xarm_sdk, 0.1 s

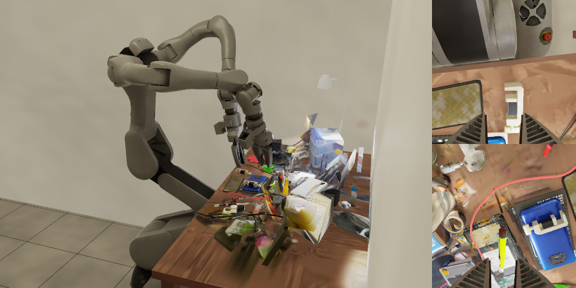R 608 -101 149, 15 35 -93, -92 39 0, 26. L 450 74 61, 21 -1 -98, 11 99 2, 37. Camera 960 -1667 815, -32 88 -34, 94 34 0
right.set_servo_cartesian([608.3, -101.2, 149.1, 179.8, 22.3, -113.1])
right.set_gripper_position(187)
left.set_servo_cartesian([450.0, 74.2, 61.5, 179.1, 11.9, 173.5])
left.set_gripper_position(262)

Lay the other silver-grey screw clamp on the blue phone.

right.set_servo_cartesian([608.4, -101.2, 149.2, 179.8, 22.3, -113.1])
right.set_gripper_position(195)
left.set_servo_cartesian([438.8, 89.6, 67.6, 179.6, 12.1, 174.0])
left.set_gripper_position(268)
